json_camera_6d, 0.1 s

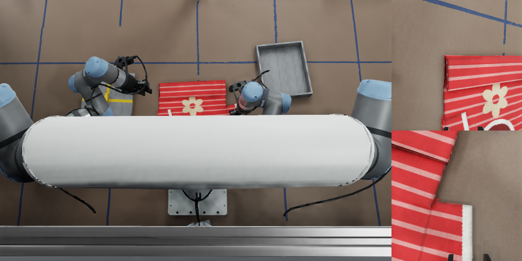R 216 -78 1633, 1 24 97, 93 -35 8, 38. L -220 -172 1551, 52 21 83, 85 -17 -49, 37. Camera 1602, -1 -24 -97
{"right": {"position": [0.216, -0.078, 1.633], "rotation": [-0.360, -0.905, 0.229, 0.933, -0.351, 0.079], "gripper": 0.038}, "left": {"position": [-0.220, -0.172, 1.551], "rotation": [-0.032, -0.963, 0.268, 0.855, -0.166, -0.492], "gripper": 0.037}}

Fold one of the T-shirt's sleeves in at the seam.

{"right": {"position": [0.216, -0.076, 1.639], "rotation": [-0.361, -0.904, 0.229, 0.933, -0.352, 0.080], "gripper": 0.037}, "left": {"position": [-0.220, -0.172, 1.551], "rotation": [-0.031, -0.963, 0.268, 0.854, -0.165, -0.493], "gripper": 0.037}}
